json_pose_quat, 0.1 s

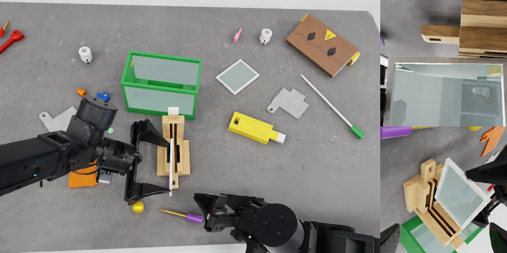R 153 -77 115, 58 60 -55, -14 74 66, 70. L 232 11 76, -6 -86 -51, 100 -4 -6, 100. Camera 1 4 704, 46 -7 -89, -4 -100 5
{"right": {"position": [0.153, -0.077, 0.115], "rotation": [0.311, 0.049, 0.880, 0.357], "gripper": 0.070}, "left": {"position": [0.232, 0.011, 0.076], "rotation": [0.322, 0.615, 0.615, -0.375], "gripper": 0.100}}

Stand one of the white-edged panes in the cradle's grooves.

{"right": {"position": [0.154, -0.077, 0.116], "rotation": [0.312, 0.051, 0.879, 0.356]}, "left": {"position": [0.242, 0.008, 0.082], "rotation": [0.348, 0.620, 0.604, -0.360], "gripper": 0.059}}
